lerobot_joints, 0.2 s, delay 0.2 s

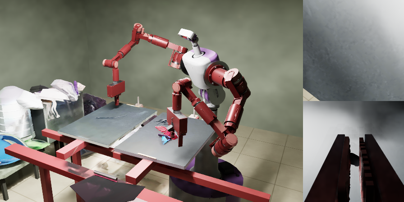R joints 43 61 -35 -80 113 70 91, 515 -339 41, 0 -1 -100, -76 -65 0, 4. L joints 13 54 -53 -115 -74 127 -60, 372 407 78, -2 -1 -100, 0 -100 1, 92. Camera 973 1679 810, -32 -88 -34, -94 34 0
{"right_j1.pos": 43.2, "right_j2.pos": 61.2, "right_j3.pos": -35.3, "right_j4.pos": -80.1, "right_j5.pos": 112.9, "right_j6.pos": 70.1, "right_j7.pos": 91.0, "right_grip.pos": 5, "left_j1.pos": 13.0, "left_j2.pos": 53.9, "left_j3.pos": -53.4, "left_j4.pos": -115.5, "left_j5.pos": -74.0, "left_j6.pos": 127.5, "left_j7.pos": -60.2, "left_grip.pos": 100}

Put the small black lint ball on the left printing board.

{"right_j1.pos": 44.9, "right_j2.pos": 79.1, "right_j3.pos": -27.6, "right_j4.pos": -94.9, "right_j5.pos": 110.4, "right_j6.pos": 65.9, "right_j7.pos": 99.2, "right_grip.pos": 0, "left_j1.pos": 13.3, "left_j2.pos": 53.7, "left_j3.pos": -53.5, "left_j4.pos": -115.7, "left_j5.pos": -74.0, "left_j6.pos": 127.4, "left_j7.pos": -60.2, "left_grip.pos": 100}
